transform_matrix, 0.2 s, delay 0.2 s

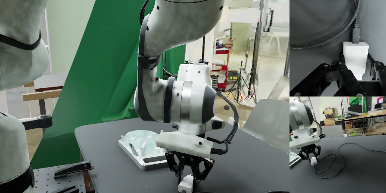R 444 95 16, 0 0 -100, -70 71 0, 38. Camera 132 -475 457, 29 92 -27, 95 -30 0
matrix: -0.710 -0.704 -0.004 0.444 -0.704 0.710 0.000 0.095 0.003 0.002 -1.000 0.016; gripper: 0.038

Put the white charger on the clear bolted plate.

matrix: -0.669 -0.743 -0.003 0.443 -0.743 0.669 0.000 0.098 0.001 0.002 -1.000 0.062; gripper: 0.000
